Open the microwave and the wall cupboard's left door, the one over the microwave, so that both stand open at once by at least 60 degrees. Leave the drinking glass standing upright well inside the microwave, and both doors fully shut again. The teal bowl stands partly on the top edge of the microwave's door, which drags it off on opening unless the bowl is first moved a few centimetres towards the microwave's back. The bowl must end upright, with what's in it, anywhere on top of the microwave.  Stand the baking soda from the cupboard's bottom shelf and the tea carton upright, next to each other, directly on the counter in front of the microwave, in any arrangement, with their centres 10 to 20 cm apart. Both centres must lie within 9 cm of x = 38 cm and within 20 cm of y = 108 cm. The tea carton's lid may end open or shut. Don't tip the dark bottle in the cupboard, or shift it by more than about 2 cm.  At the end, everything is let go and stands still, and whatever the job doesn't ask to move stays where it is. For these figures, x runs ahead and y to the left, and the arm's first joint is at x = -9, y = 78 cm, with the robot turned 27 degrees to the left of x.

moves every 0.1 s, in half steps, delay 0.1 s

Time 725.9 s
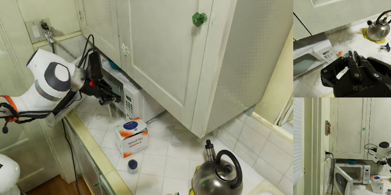C541 R474660430571567522523507403008e377582317

R444492603504480493491e590508507
R448492596504482493491e582508513
R453490586504482493491e574506517
R460488576504486493491e563506520
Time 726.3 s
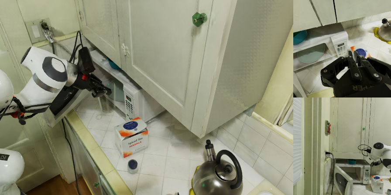C541 R462663445567568530535506406008e390584317

R469486564505488491491e551506518
R482484551507492491491e539504517
R494480538507496491491e525502513
R506476524507498491491e514500508
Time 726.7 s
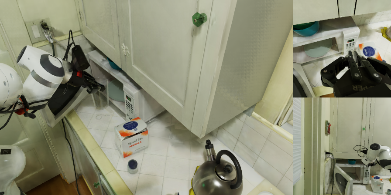C541 R454665453565568534542506409008e398585319

R514474518507500491491
R517472515507502491491
R517474513507502491491
R517474513507502491491
R515474515507502491491
